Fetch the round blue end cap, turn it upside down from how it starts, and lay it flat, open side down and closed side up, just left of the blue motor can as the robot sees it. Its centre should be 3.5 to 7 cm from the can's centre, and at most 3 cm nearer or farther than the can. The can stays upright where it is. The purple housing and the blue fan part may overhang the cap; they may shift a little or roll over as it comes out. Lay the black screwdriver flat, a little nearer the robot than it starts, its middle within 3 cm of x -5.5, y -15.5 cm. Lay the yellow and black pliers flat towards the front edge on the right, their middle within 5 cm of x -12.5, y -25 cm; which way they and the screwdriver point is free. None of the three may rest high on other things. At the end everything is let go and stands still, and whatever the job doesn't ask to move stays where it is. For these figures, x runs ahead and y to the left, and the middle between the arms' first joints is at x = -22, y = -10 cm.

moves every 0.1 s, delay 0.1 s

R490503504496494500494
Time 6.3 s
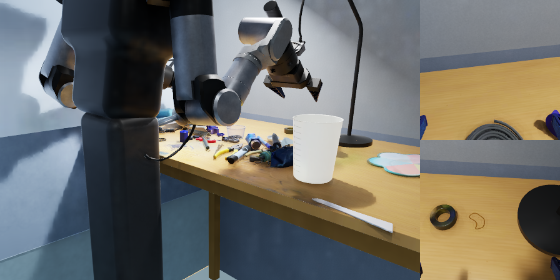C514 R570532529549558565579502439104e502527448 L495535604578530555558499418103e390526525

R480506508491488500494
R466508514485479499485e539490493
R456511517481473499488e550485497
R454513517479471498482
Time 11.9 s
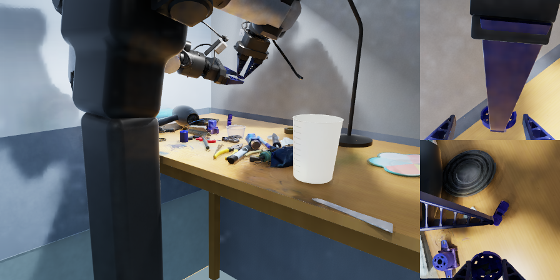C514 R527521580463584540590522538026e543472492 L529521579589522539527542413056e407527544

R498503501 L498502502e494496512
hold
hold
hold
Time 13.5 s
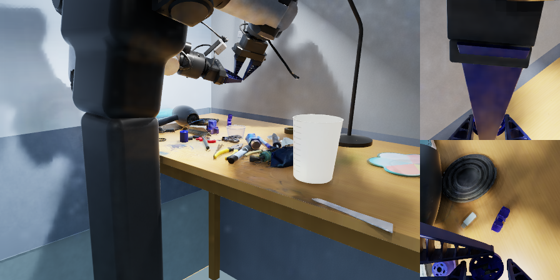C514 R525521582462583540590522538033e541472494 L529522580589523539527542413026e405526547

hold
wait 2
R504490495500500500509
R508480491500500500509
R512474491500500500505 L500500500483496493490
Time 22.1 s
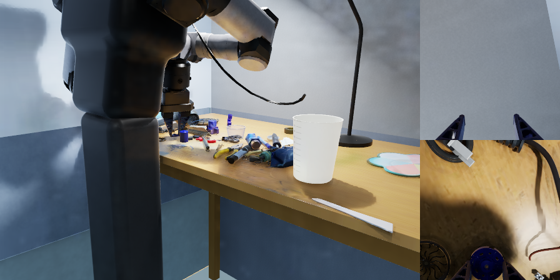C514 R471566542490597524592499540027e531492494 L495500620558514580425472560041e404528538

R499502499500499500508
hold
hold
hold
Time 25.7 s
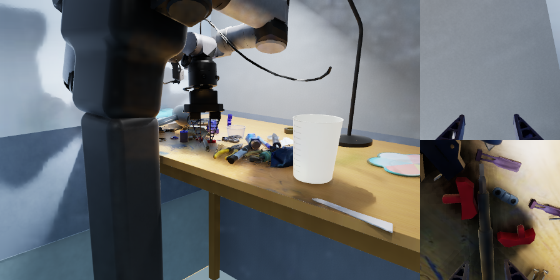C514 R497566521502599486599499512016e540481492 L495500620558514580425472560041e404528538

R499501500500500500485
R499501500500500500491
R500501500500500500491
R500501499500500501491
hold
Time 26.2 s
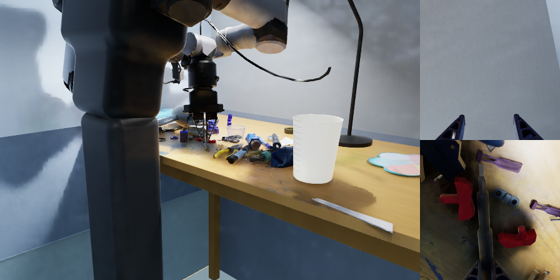C514 R497566521502599486599500512010e540481492 L495500620558514580425472560041e404528538

hold
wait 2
R499490499
R499480499
R492480481
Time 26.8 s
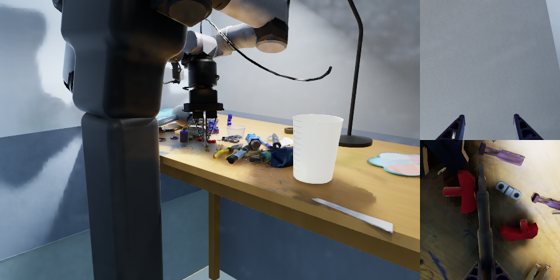C514 R496563521501599486599501512010e541480491 L495500620558514580425472560041e404528538

R485485460
R484492459
R488497469
R494499484e501495500
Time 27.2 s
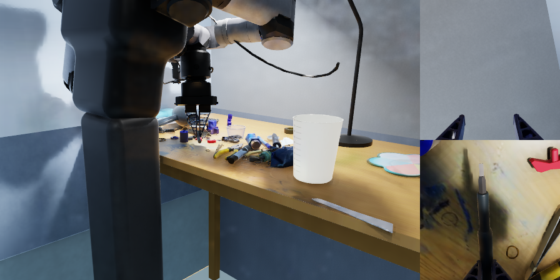C514 R490559506501599486599500511010e543478489 L495500620558514580425472560041e404528538

R499500495e500494503
R502500501
hold
hold
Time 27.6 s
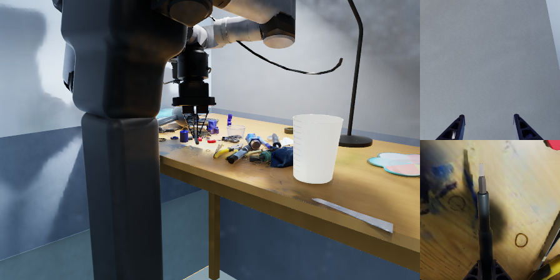C514 R490559505501599486599500512010e543478489 L495500620558514580425472560041e404528538

hold
R501511501
R501522501
R499519498
R499512498
R499505500500499500514
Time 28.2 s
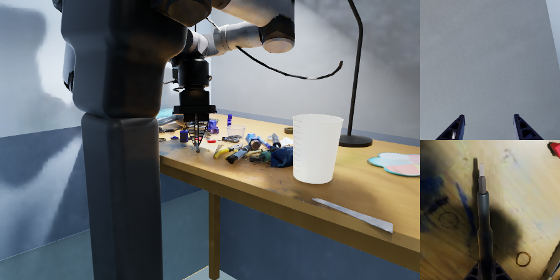C514 R491566505502599487599500511010e543480488 L495500620558514580425472560041e404528538

R499502499499499500512
R498500500500500500509
R499500500
hold
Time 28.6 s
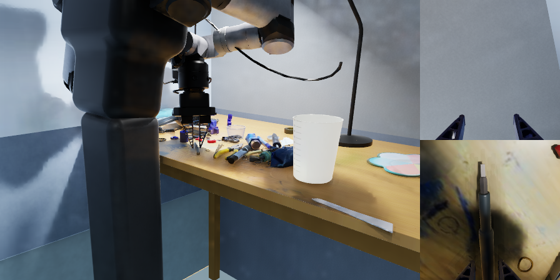C514 R490566505502599486599500511021e543481488 L495500620558514580425472560041e404528538

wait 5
R500491500
R500482501
R507473504500502500500
R513468505500505499500
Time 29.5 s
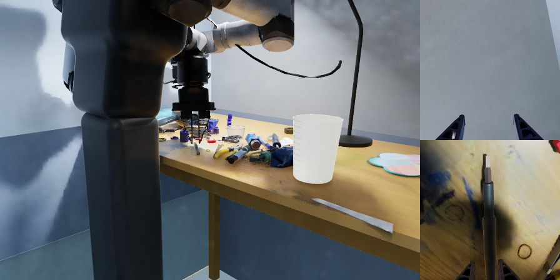C514 R491560505501599485599501511021e545477487 L495500620558514580425472560041e404528538

R532475507500517499506
R546482507499527500506
R554487507499532500509
R554489508499531500507
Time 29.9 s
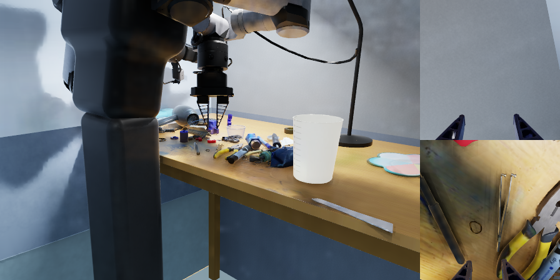C514 R507551507497599484598500479029e552470477 L495500620558514580425472560041e404528538

R542492506499523500506
R528495505500516500500
R512498502500508501500
R504499501500503500500
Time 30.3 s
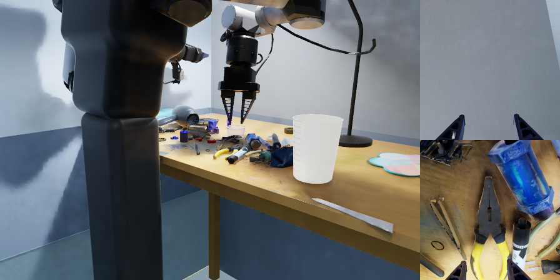C514 R520549509493598484590499456034e556467469 L495500620558514580425472560041e404528538

hold
hold
hold
R500510500
R500520500500499500500
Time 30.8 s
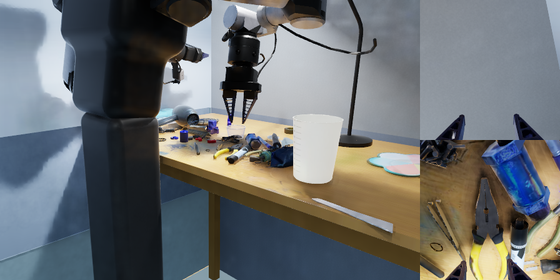C514 R520550509493599485589499455034e556468468 L495500620558514580425472560041e404528538

R498529496
R497533496500499501500
R497529494
R498523494
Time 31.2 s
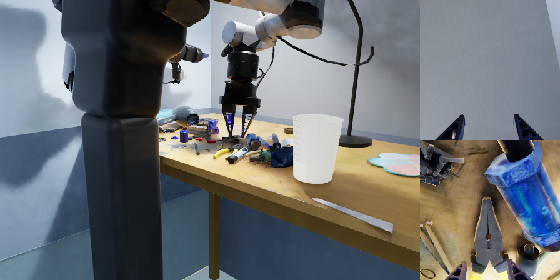C514 R519562508493599485590500457034e555473468 L495500620558514580425472560041e404528538

R499514497
R499509498
R500504500500500500475
R499502499500500500475
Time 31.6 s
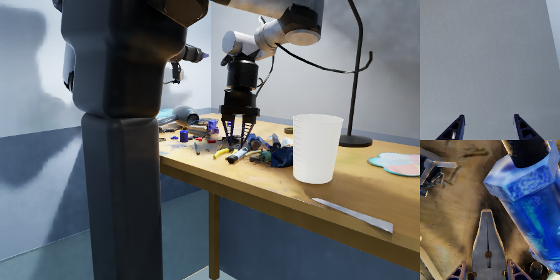C514 R519566507492598484590500457027e554476468 L495500620558514580425472560042e404528538

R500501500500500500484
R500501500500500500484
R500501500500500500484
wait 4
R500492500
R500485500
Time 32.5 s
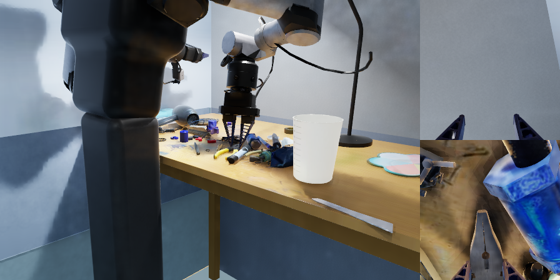C514 R519565507492598484590500457027e555475467 L495500620558514580425472560042e404528538

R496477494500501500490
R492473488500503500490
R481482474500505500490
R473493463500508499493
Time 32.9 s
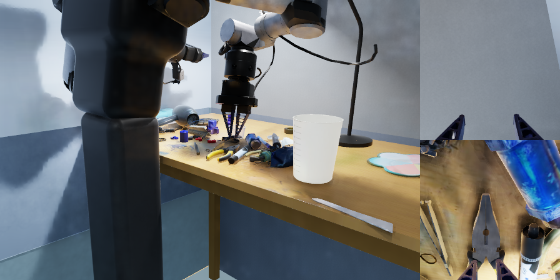C514 R515557502492599485588500452011e556473463 L495500620558514580425472560042e404528538

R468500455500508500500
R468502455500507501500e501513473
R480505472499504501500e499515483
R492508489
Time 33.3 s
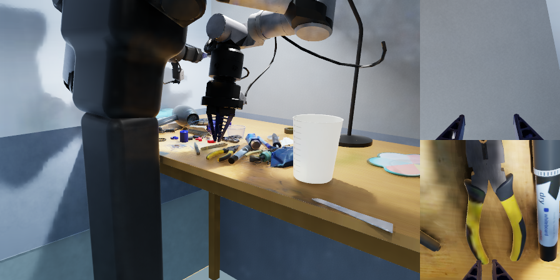C514 R503558486490598485582500443011e557475456 L495500620558514580425472560042e404528538

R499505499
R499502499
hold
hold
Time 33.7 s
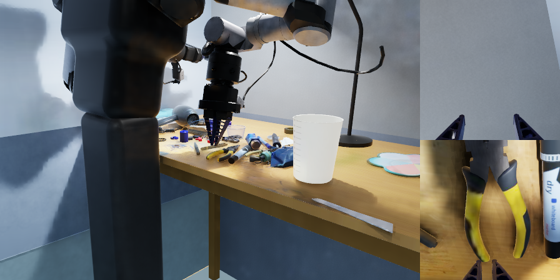C514 R503559486490598485582500443011e557476456 L495500620558514580425472560042e404528538

hold
R508494510500498500507
R516488521500497500507
R528480538501496499518
R534474547501494499515
R529479540502496499514
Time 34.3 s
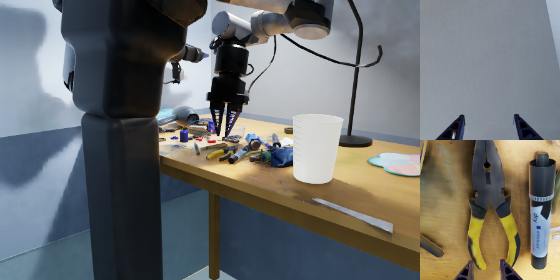C514 R513552498491598484586500450030e557472460 L495500620558514580425472560042e404528538

R520486528501498499508
R509493512
R503497505
hold
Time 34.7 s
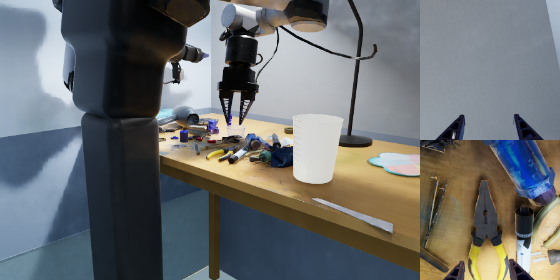C514 R517549505492599485587500451037e556470465 L495500620558514580425472560042e404528538

hold
R499509498
R498519497
R496529495
R495533494
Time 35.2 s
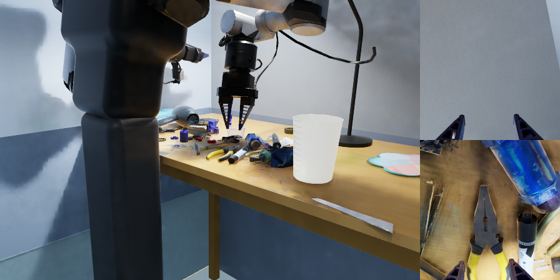C514 R517556505492599485587500451037e556473465 L495500620558514580425472560042e404528538

R496528494
R497522495
R499514497
R499508497
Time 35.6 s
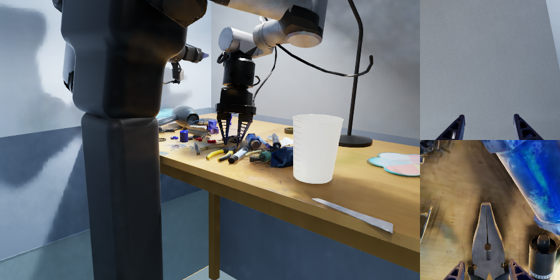C514 R516565503492598485587499451037e555477464 L495500620558514580425472560042e404528538

R500503500500500501472
R499501500500500501472
R500501500500500500484
R500501500500500500484
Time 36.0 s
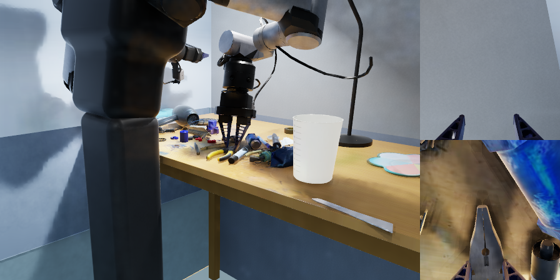C514 R516566503492598485587500451027e555478464 L495500620558514580425472560042e404528538

R500500500500500500484
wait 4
R498490498
R497481497
R483484475500503500490
R468492453501506499490
R468497453500504501490
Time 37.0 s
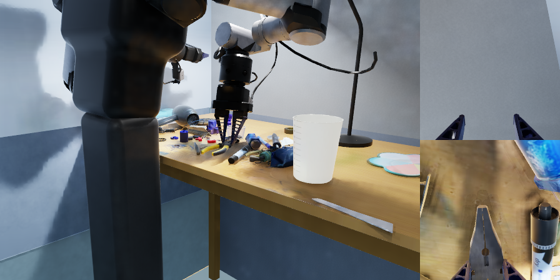C514 R509561493492599486584499446027e556477460 L495500620558514580425472560042e404528538

R476497467499502501490e499509482
R490498485e499508491
R496499495
hold
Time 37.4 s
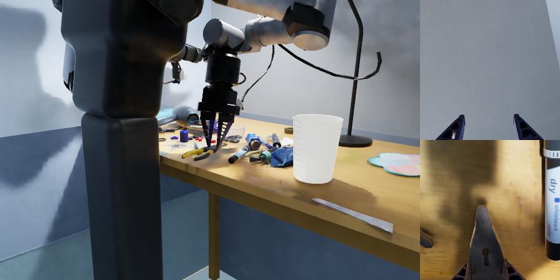C514 R503561485491598485583500444027e556479454 L495500620558514580425472560042e404528538

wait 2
R500507500
R501515500
R499514499
R499509499
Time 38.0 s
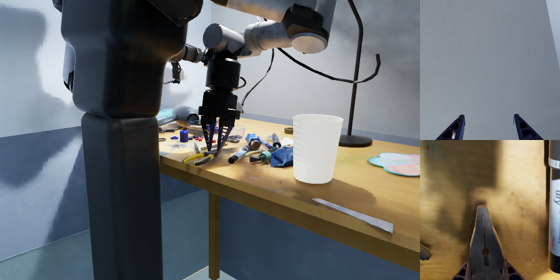C514 R503565485491598485583499444027e555481454 L495500620558514580425472560042e404528538

R499504500500499501514
R500501500500500501509
R500500500500500500505
hold
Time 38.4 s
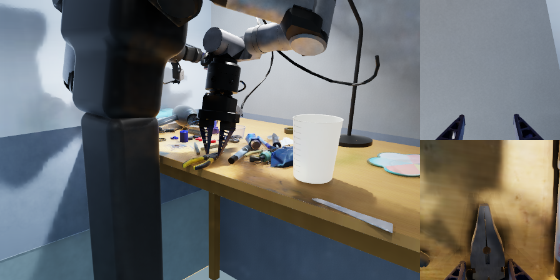C514 R503566485490598485583500445036e555481454 L495500620558514580425472560042e404528538

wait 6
R501490501
R501480501
R503474519501506499500
R504472536502512499500
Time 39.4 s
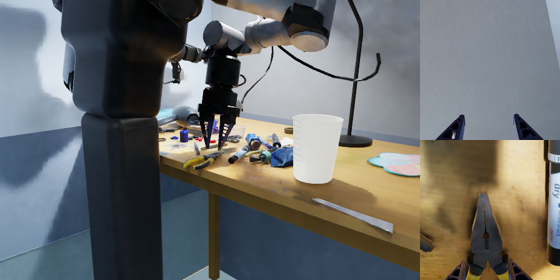C514 R503559487490598485581499442036e555479457 L495500620558514580425472560042e404528538

R504477555503516499489
R504482563503519498489
R504488551502516498492
R503492534501511499500
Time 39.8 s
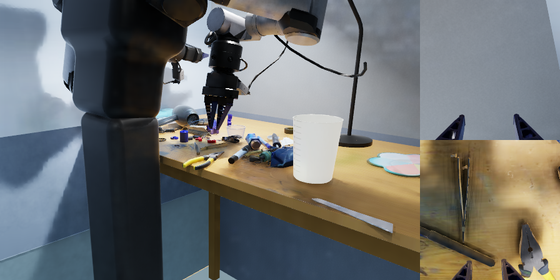C514 R504551509489599491565500424024e554476467 L495500620558514580425472560042e404528538

R501496516500505500500
R501498505
hold
hold
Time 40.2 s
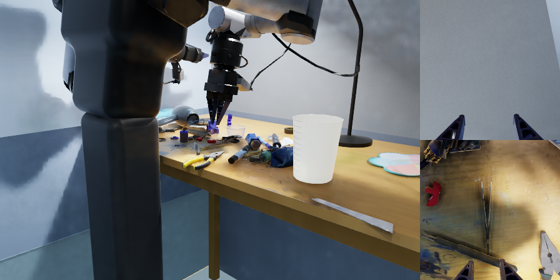C514 R504550513489599491562500422023e553477470 L495500620558514580425472560042e404528538

hold
R500513500500501500500
R499527499500503500500
R496535495
R495536495
R496525496
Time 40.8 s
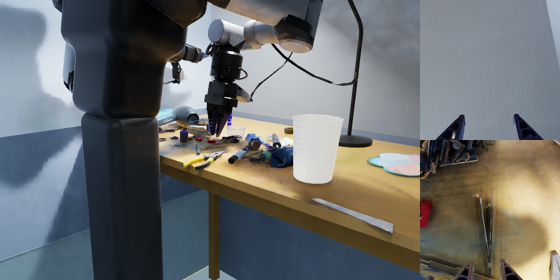C514 R504563513489599492560500420023e552481469 L495500620558514580425472560042e404528538

R497513497
R499505500500500500477
R499502500500500500477
R499501500500500500490
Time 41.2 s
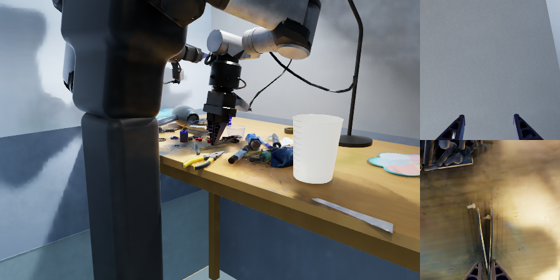C514 R503566512489599491560500420006e551484469 L495500620558514580425472560042e404528538

R500501500500500500495
R500501500500500500495
R500501500500500500495
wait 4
R500495500
R500489500
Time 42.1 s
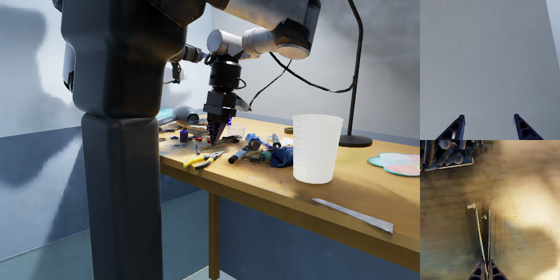C514 R503566512489599491560500420006e551483470 L495500620558514580425472560042e404528538

R501487498501489500495
R503490496501477500495
R504493493500472500495
R503496491500471500495
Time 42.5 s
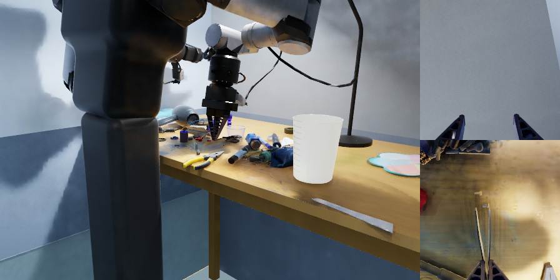C514 R504561510491599489580501440006e552481471 L495500620558514580425472560042e404528538

R503498491500472500495
R503499492500472500495
R503499494500479499495
R501499496500486499495
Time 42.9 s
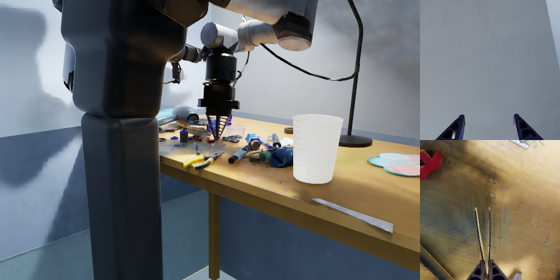C514 R506561507496599487597500474006e551479474 L495500620558514580425472560042e404528538

R500499498500492500495
hold
hold
hold
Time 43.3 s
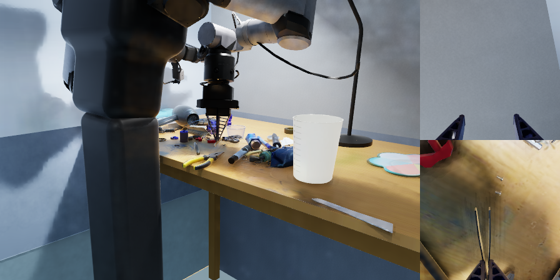C514 R506561507497599487598500481006e551479474 L495500620558514580425472560042e404528538

R500506499
R500514499
R499514499
R499509499
R500504500499501500514
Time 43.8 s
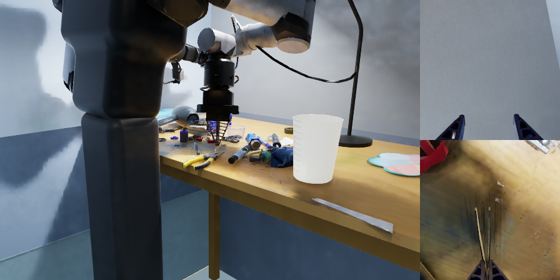C514 R506565506498599487598500481006e551481474 L495500620558514580425472560042e404528538

R499501500499501500510
R500500500500500500506
hold
hold
